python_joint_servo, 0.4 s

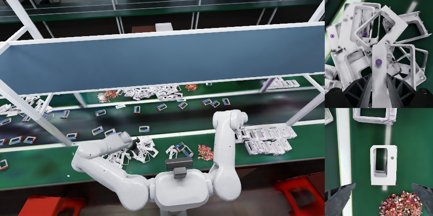R joints 27 -78 -127 -79 -100 40 -29, 395 -464 152, 0 0 -100, -100 -5 0, 82. L joints -25 -35 67 -101 -71 23 -20, 374 267 79, 13 -23 -97, -86 -50 0, 20. Camera -124 74 1224, 62 -4 -78, -9 -100 -2
right.servo_j([0.466, -1.353, -2.220, -1.383, -1.752, 0.697, -0.504])
right.gripper.move(0.082)
left.servo_j([-0.444, -0.611, 1.174, -1.766, -1.236, 0.407, -0.348])
left.gripper.move(0.020)

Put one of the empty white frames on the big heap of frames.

right.gripper.move(0.083)
left.servo_j([-0.416, -0.621, 1.167, -1.751, -1.239, 0.393, -0.337])
left.gripper.move(0.000)
